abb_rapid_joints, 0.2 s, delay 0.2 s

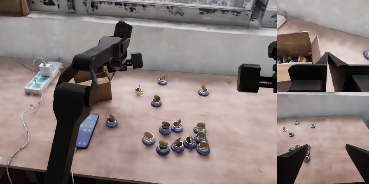R joints 0 69 75 -45 0 -1, 350 -230 279, 77 0 -64, 0 -100 1, 85. L joints -4 135 122 -34 -17 -19, 617 235 122, 67 25 -70, 37 -93 2, 0. Camera -197 -1 623, 79 14 -59, 18 -98 0
T_ROB_R: MoveAbsJ [-0.4,69.5,74.9,-45.3,-0.3,-0.6], vmax, fine, tool0;
T_ROB_R: g_MoveTo 85.4;
T_ROB_L: MoveAbsJ [-4.3,134.8,121.5,-34.2,-17.4,-19.5], vmax, fine, tool0;
T_ROB_L: g_MoveTo 0.0;

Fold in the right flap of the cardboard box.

T_ROB_L: MoveAbsJ [-1.5,131.1,116.4,-32.6,-15.8,-17.2], vmax, fine, tool0;
